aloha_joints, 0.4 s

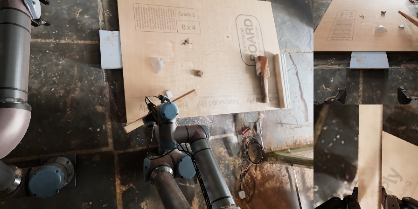R joints 91 -112 147 -126 -92 65, 267 -179 96, 3 -4 -100, 90 44 1, 40. L joints 92 -65 72 -98 -128 270, 672 300 312, 3 -61 -79, -100 -5 0, 88. Camera 181 101 1122, 14 -29 -95, -5 -96 28
[1.609, -1.132, 1.259, -1.703, -2.240, 4.709, 1.00, 1.586, -1.957, 2.559, -2.195, -1.606, 1.136, 0.45]

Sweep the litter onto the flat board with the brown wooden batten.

[1.609, -1.132, 1.259, -1.703, -2.240, 4.709, 1.00, 1.594, -1.960, 2.570, -2.203, -1.607, 1.155, 0.00]
